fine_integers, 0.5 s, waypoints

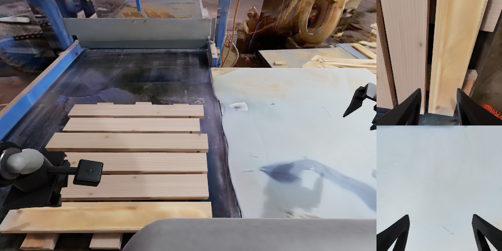R 450 -432 138, 15 7 -99, 57 81 15, 70. L 237 338 115, 8 9 -99, -99 -12 -9, 39. Base. Camera 64 60 505, 70 0 -71, 0 -100 0
45017,-43157,13843,9263,28708,1770,7011,23733,33754,11468,-22682,19998,26,3943,0,0,0

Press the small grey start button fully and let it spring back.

45017,-43153,13840,9275,28707,1786,7046,24416,39411,14433,-23055,18724,393,2622,0,0,-2
